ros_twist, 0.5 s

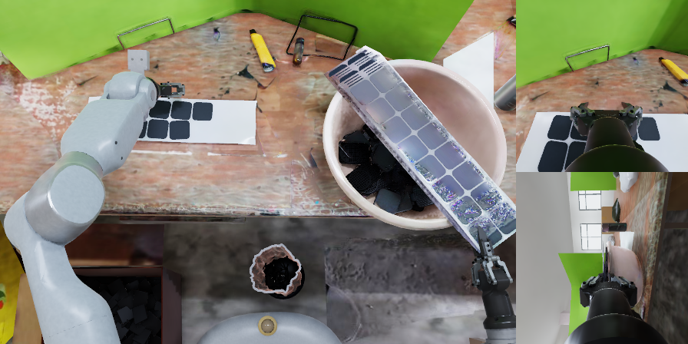R 319 -448 168, 100 5 0, 0 0 -100, 18. L 784 251 13, 52 -4 -85, -8 -100 1, 101. Camera 186 21 1054, 31 -2 -95, -6 -100 0

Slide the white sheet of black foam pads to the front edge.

right_twist: {linear: {x: 0.001, y: 0.004, z: -0.004}, angular: {x: 0.00, y: -0.01, z: 0.01}}
right_gripper: {position: 0.000}
left_twist: {linear: {x: -0.095, y: 0.005, z: -0.012}, angular: {x: 0.01, y: 0.07, z: -0.01}}
left_gripper: {position: 0.101}
